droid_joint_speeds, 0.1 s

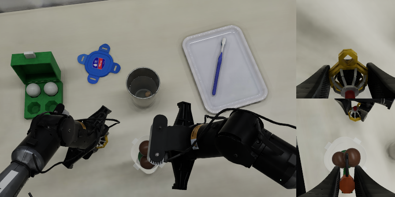R joints 45 79 -66 15 57 -37, 198 -26 241, 12 48 -87, 97 -23 0, 17. L joints -26 94 -52 -17 42 -61, 263 122 95, 6 -25 -97, 72 -66 21, 43. Camera 90 17 914, 31 -4 -95, -13 -99 0

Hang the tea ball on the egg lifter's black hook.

[0.00, 0.00, 0.00, 0.00, 0.00, 0.00, 0.89, -0.01, -0.29, 0.07, -0.21, 0.05, 1.19, 0.63]
